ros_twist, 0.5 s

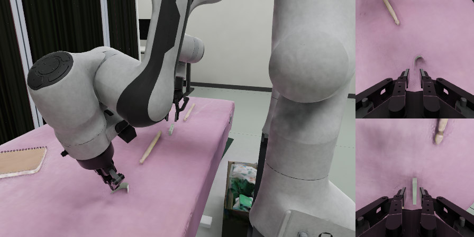R 417 -171 50, -7 34 -94, -98 -22 -1, 27. L 392 292 50, 9 -46 -88, -91 32 -27, 21. Camera 65 721 399, 32 -88 -35, -94 -35 1

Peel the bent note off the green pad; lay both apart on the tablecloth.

right_twist: {linear: {x: 0.010, y: -0.050, z: 0.136}, angular: {x: 0.00, y: 0.00, z: 0.00}}
right_gripper: {position: 0.028}
left_twist: {linear: {x: -0.012, y: 0.068, z: 0.130}, angular: {x: 0.00, y: 0.00, z: 0.00}}
left_gripper: {position: 0.021}
